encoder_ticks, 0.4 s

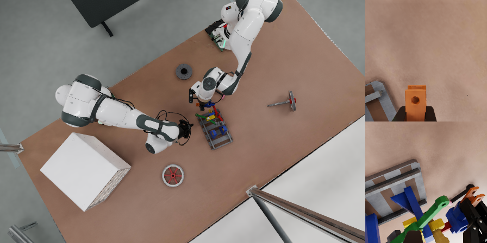R joints 2 9 35 -137 87 144 77, 391 -102 169, -3 77 -63, -88 29 39, 0. L joints -20 21 -39 -124 19 143 54, 304 38 116, 0 -6 -100, -82 57 -3, 18. Camera 547 -258 1466, -16 9 -98, 56 83 -1
2069,2152,2445,487,3038,3686,2926,0,1820,2286,1608,632,2268,3672,2661,18

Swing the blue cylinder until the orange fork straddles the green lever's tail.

2134,2318,2458,576,3174,3792,2770,0,1809,2296,1610,648,2276,3661,2664,0
